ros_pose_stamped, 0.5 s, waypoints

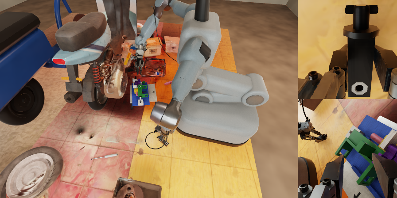R 397 -81 279, -18 82 -55, 75 -25 -62, 34. L 90 357 18, 8 -3 -100, -45 -89 -1, 26. Camera 63 880 1126, 16 -63 -76, -97 -25 0
right_pose: {position: {x: 0.3967, y: -0.0814, z: 0.2787}, orientation: {x: -0.780, y: -0.408, z: -0.123, w: 0.459}}
right_gripper: {position: 0.0337}
left_pose: {position: {x: 0.0895, y: 0.3567, z: 0.0181}, orientation: {x: 0.972, y: -0.233, z: 0.042, w: 0.007}}
left_gripper: {position: 0.0257}

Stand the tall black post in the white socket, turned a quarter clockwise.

right_pose: {position: {x: 0.3871, y: -0.0721, z: 0.2820}, orientation: {x: -0.767, y: -0.397, z: -0.174, w: 0.472}}
right_gripper: {position: 0.0342}
left_pose: {position: {x: 0.0898, y: 0.3582, z: 0.0470}, orientation: {x: 0.972, y: -0.230, z: 0.043, w: 0.008}}
left_gripper: {position: 0.0000}
